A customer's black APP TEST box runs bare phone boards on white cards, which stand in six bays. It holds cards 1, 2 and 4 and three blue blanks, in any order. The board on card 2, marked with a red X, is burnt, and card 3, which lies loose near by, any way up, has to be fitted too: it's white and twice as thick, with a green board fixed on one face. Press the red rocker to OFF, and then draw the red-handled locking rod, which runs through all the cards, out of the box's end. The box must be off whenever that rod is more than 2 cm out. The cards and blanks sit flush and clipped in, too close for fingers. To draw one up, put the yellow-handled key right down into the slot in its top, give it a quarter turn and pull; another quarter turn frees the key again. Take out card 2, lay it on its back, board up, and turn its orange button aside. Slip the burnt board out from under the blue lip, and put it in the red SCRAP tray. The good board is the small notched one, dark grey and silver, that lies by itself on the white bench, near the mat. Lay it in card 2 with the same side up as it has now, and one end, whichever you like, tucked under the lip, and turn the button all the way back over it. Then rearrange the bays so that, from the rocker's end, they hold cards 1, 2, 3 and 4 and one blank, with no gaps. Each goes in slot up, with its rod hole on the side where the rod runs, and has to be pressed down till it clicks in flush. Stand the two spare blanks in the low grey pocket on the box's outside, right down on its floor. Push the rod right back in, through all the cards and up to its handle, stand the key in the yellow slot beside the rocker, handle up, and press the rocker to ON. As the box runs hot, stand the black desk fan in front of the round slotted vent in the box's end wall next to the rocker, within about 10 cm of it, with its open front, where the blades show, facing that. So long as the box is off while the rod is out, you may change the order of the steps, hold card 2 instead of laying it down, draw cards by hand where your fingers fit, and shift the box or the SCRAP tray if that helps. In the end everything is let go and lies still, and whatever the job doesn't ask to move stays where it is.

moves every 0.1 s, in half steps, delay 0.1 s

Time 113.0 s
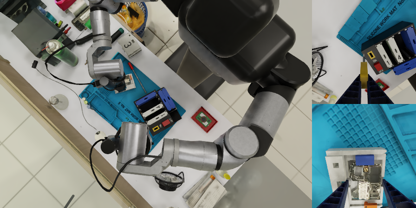C586 R460759299500600500473500596055e456674361 L491699232500600499502501600011e552630232

R499470497
R498476495500500500467
R500482496500500500467
R497488497499500502480
R497494497
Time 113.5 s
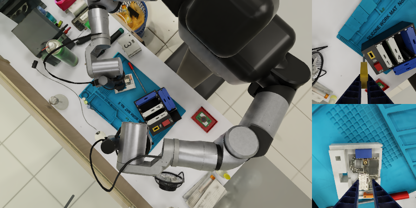C586 R460755300501600500473500596021e456672361 L491699232500600499502501600011e552630232

R497496497
R497496497
R499496497
R499496497
R499498497
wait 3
R500500500500540500500
R500500500498578499500
R501502503499590497500
